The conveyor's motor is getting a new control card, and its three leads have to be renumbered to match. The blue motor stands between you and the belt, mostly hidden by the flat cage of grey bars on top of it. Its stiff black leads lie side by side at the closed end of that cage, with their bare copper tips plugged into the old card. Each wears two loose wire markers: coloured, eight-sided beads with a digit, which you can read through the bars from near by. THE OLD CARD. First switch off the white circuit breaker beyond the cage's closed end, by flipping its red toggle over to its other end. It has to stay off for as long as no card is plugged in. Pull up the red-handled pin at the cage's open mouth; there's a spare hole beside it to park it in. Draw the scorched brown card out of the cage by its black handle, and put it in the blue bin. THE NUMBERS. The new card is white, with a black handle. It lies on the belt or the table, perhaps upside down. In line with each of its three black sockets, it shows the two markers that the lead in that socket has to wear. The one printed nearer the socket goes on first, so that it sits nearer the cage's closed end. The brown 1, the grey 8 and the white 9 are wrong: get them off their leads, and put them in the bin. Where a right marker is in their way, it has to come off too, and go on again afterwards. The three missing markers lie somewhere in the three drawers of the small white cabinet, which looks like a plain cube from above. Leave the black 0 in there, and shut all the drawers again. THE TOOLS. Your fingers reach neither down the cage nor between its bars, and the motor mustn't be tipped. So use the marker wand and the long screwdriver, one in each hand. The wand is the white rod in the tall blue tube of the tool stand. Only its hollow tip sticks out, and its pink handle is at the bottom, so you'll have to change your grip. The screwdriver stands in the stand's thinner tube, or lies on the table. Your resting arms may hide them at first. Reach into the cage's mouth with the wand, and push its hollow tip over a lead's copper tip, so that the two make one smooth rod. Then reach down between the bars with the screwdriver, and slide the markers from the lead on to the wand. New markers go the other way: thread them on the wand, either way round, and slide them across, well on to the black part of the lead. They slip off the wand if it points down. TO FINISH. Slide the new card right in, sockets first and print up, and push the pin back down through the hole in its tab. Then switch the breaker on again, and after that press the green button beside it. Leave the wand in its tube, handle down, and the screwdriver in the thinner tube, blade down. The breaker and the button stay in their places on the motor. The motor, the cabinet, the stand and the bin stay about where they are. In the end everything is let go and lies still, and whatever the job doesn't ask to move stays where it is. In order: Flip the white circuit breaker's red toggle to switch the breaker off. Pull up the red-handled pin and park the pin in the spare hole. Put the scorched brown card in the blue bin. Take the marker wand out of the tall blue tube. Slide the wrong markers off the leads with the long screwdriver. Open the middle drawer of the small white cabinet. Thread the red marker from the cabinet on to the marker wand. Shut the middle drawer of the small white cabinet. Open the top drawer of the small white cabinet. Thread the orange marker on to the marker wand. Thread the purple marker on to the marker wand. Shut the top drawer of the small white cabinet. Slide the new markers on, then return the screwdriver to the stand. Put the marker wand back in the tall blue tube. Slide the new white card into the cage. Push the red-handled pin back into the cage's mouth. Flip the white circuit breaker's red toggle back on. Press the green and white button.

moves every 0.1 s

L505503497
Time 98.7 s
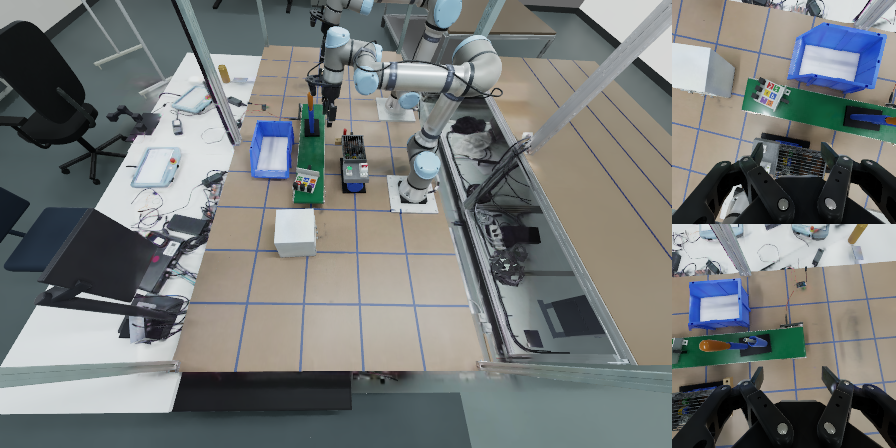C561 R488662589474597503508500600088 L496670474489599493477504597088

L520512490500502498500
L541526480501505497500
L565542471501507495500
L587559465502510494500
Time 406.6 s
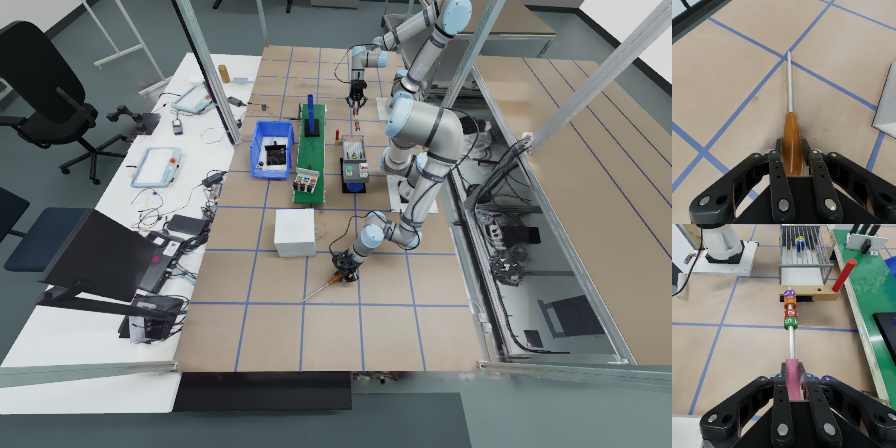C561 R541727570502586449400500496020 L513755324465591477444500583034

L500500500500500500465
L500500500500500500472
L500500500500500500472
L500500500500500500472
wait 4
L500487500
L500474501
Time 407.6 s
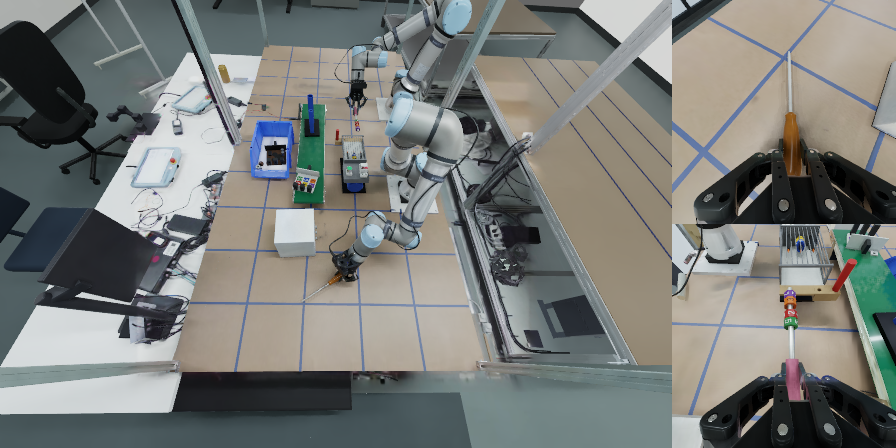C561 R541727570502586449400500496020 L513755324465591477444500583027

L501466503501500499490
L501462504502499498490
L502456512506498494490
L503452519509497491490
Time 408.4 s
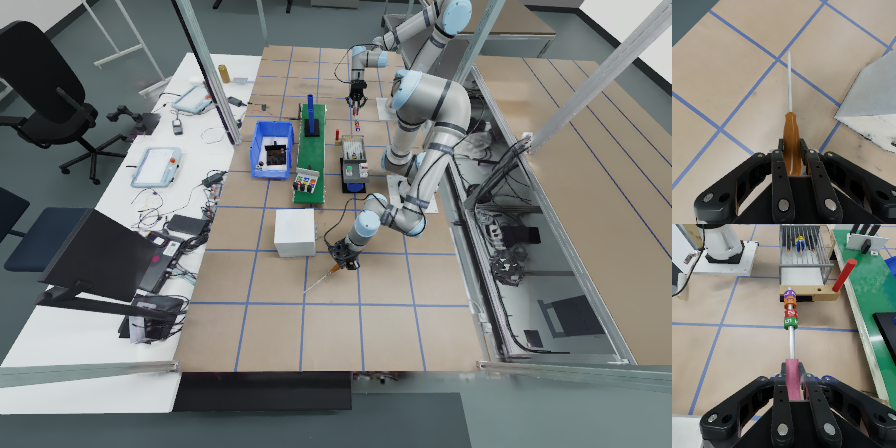C561 R541727570502586449400500496020 L515732333481598491440496580027

L507438537517495483490
L508437538517495483490
L508435539518495482490
L509429542520494481490
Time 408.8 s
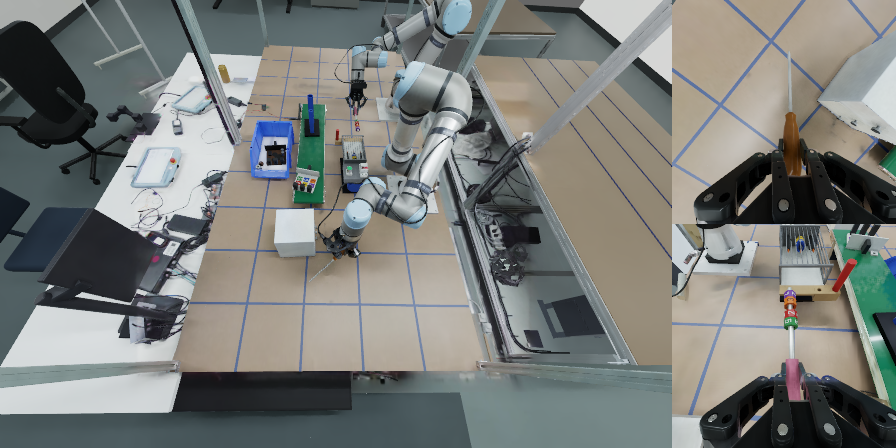C561 R541727570502586449400500496020 L517717343496600506435493576027

L509424545522494479490
L509420547523494478490
L507437537517495483490
L507438538518495482490
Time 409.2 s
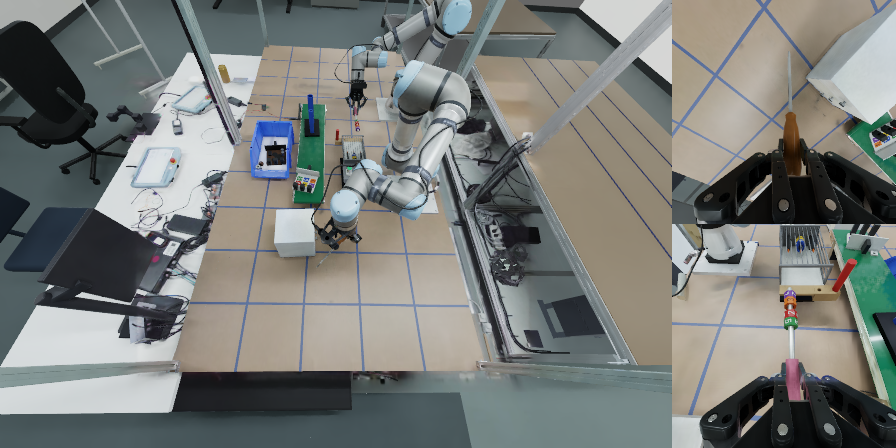C561 R541727570502586449400500496020 L518701352510597522431491572027

L508437539518495482490
L508431542520494480490
L507445533516496484490
L505460524511497489490
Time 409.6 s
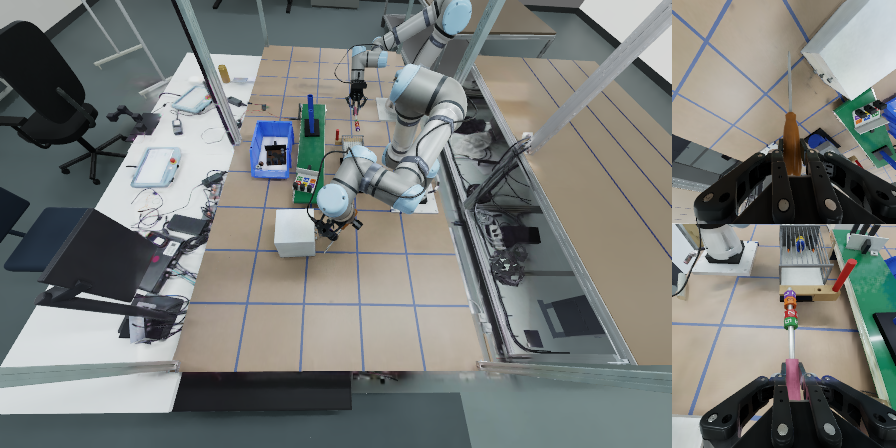C561 R541727570502586449400500496020 L520685362524589538426492567027

L503477514507498493490
L501488507503499497490
L500494503
L500497501
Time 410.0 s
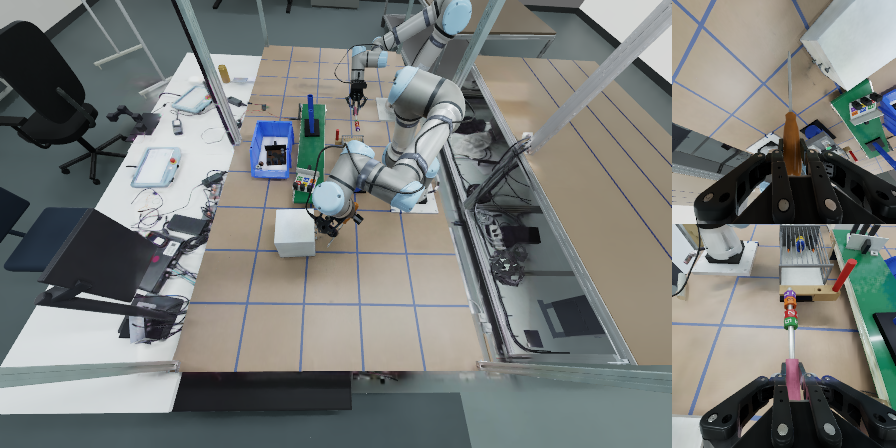C561 R541727570502586449400500496020 L521681365527587542425492566027

hold
hold
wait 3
L496500512501500500490
L486496546505500499490
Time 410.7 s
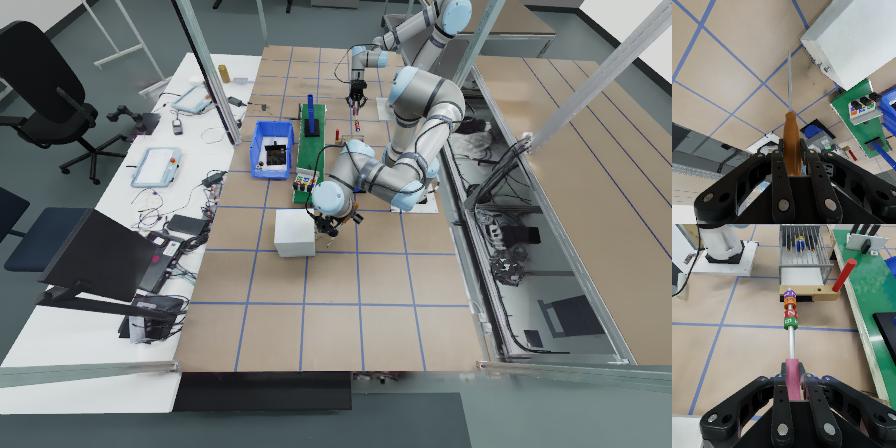C561 R541727570502586449400500496020 L521681365527587542425492566027

L476490598510499498490
L471480658516498496490
L476481641514498496490
L485485608511498497490
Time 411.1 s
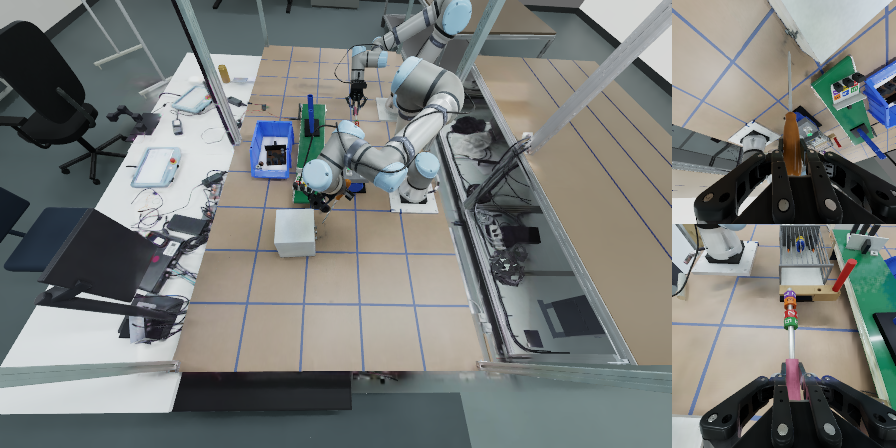C561 R541727570502586449400500496020 L514678393529581551424487564027

L494480637514497494490
L498484606511498495490
L509475657516497490490
L510479626513498491490
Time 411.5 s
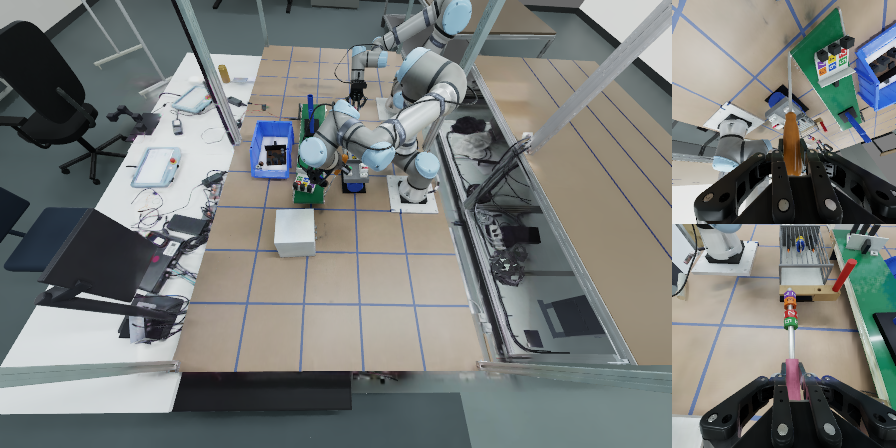C561 R541727570502586449400500496020 L513674422531574560422484561027

L528471666516497486490
L526476628512498488490
L545470656514497483490
L538476618510498486490
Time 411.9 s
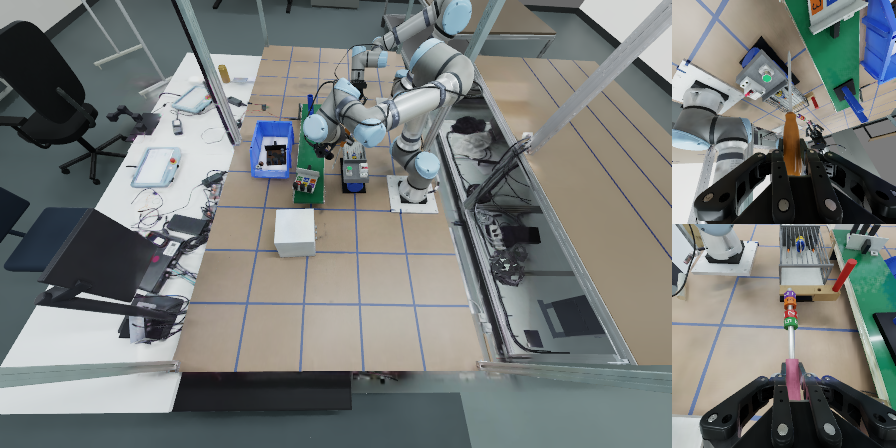C561 R541727570502586449400500496020 L519668457537563568419485557027

L556472636512497481490
L545479600508498485490
L558476608509498482490
L561477601508498482490
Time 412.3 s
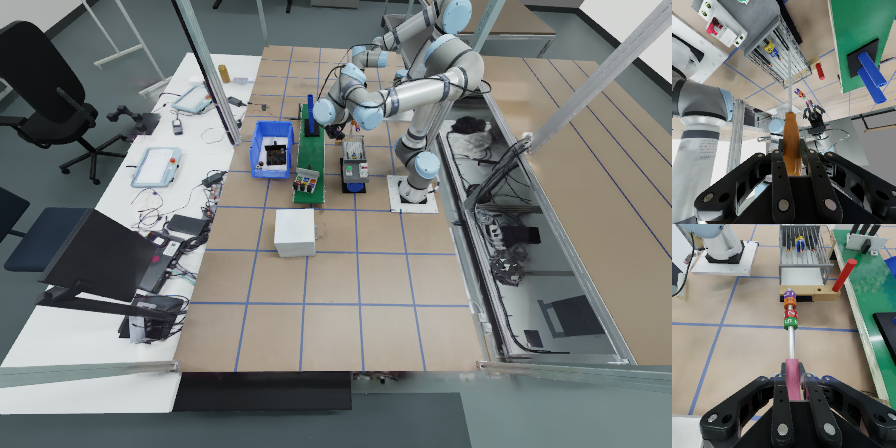C561 R541727570502586449400500496020 L530662485544551574417492555027

L556480586506499484490
L543485561504499488490
L528491537502500492490
L516495519501500496490
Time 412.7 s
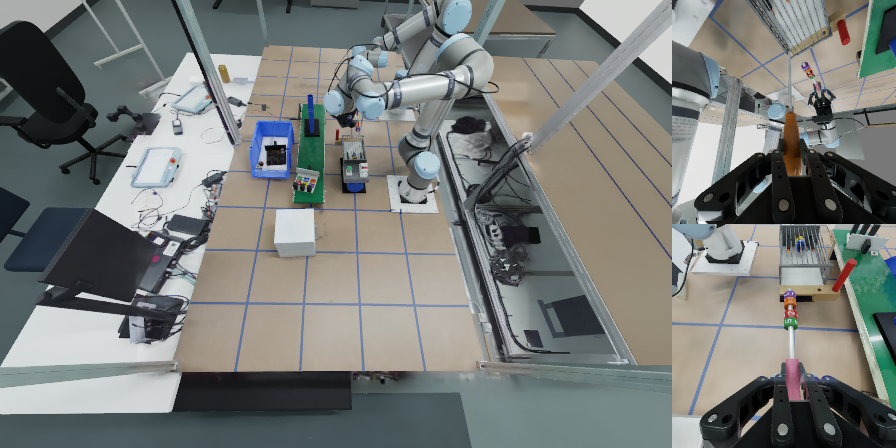C561 R541727570502586449400500496020 L541658502548543576416499554027

L508497509
L504498505
L503499502
L502499501
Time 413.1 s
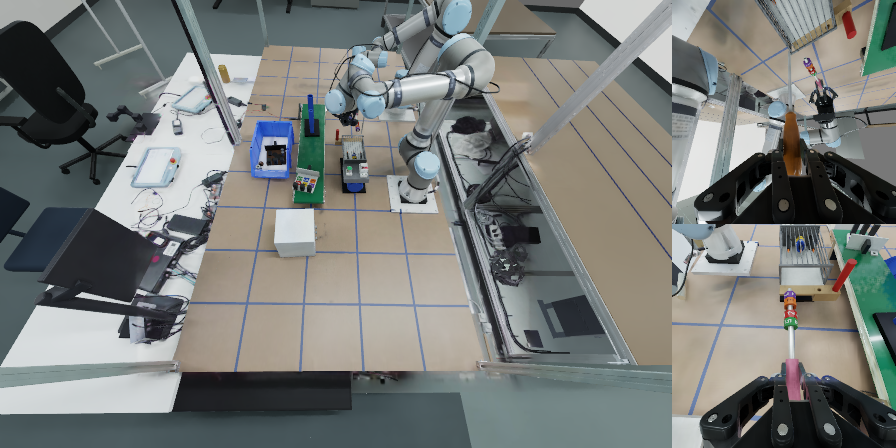C561 R541727570502586449400500496020 L542658503549542576416500554027

hold
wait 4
R500501494 L499503499
R500502489499500500490 L499506499
R500504483 L498509499
